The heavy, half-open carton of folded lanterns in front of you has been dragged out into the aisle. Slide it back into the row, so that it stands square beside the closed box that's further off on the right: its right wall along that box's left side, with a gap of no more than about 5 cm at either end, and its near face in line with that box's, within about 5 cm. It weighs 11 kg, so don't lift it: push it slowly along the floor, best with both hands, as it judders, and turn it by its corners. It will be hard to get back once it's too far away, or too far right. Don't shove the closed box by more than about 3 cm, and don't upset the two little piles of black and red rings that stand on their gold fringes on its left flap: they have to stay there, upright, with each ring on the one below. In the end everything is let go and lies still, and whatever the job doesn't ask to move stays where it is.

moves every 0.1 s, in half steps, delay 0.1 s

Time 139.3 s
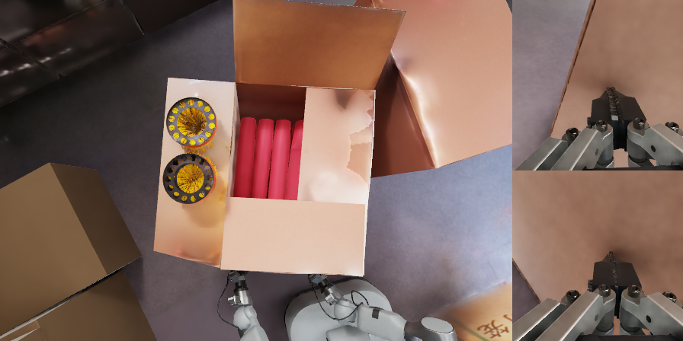C586 R559857177451547573570470565000e664760120 L476854182485548586585462536000e523752066

R489478531505502503500 L484424570518500506500
R485470543507504504500 L478402590524500507500
R485470541507504504500 L478404588524502507500
R483466547507504504500 L474394599526502506500
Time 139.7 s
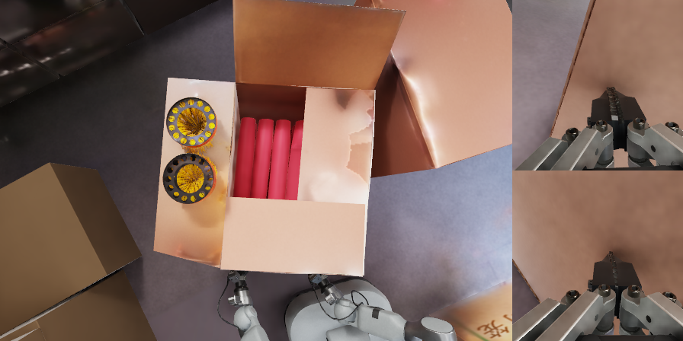C586 R559857178451547574570470565000e664760120 L475854183484548586585462537000e523752066

R486468546507504504500 L480396595524502507500
R500500500500500500500 L500500500500500500500
L500500500500500500500
R503502497 L500500502
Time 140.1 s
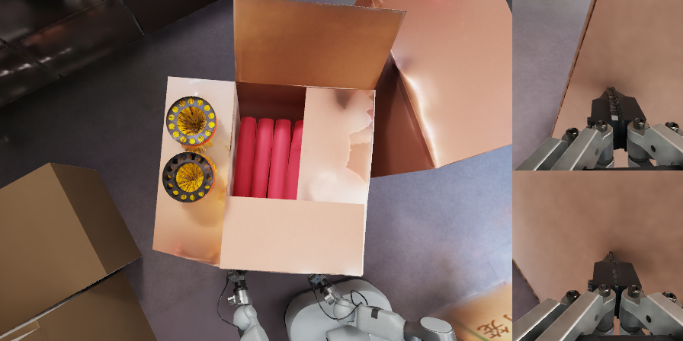C586 R558856178451547573570470565000e663760120 L475853183483547586585462537000e523752066

R503502497
hold
hold
hold
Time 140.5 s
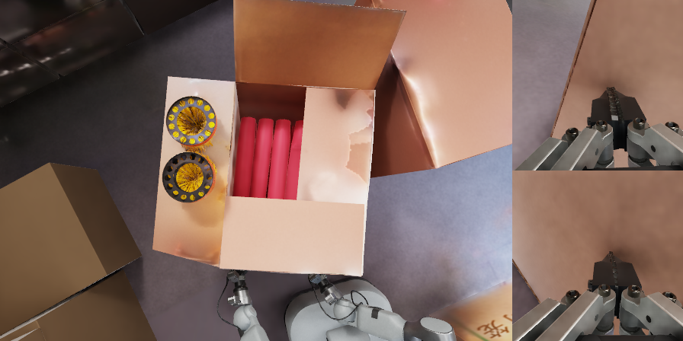C586 R559857178451547574570470565000e663760120 L475853183483547587585462537000e523753067

R498506492 L504510493500502500500
R499512486 L507522486498504499500
R499506494 L504514493
R497496505 L502504500
R493490514 L499494506
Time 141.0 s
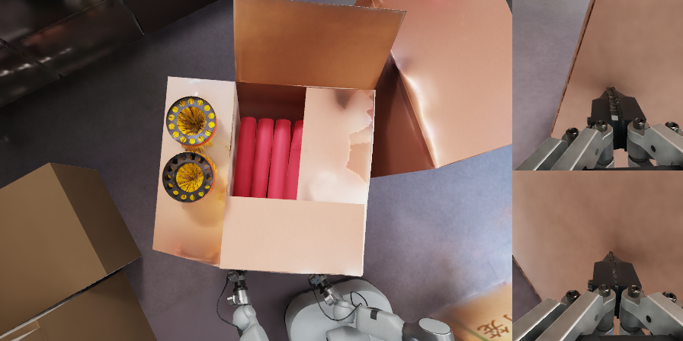C586 R559858176451547574570470565000e662760119 L475855183485547587585462536000e523753068

R494488518 L498488511
R495486522 L493466530507500502500
R495486524502502501500 L487446550514500505500
R495486524 L487446550514500505500
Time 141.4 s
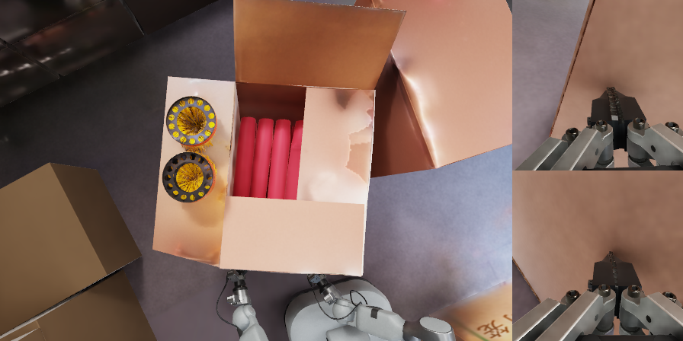C586 R558857178451547573569470566000e663760120 L475855183485549586585462536000e523752067

R493480532505504503500 L483424568520502506500
R491472541507504504500 L478402588524502507500
R491472541507504504500 L479404585524500507500
R487468548507504504500 L476394596526502506500
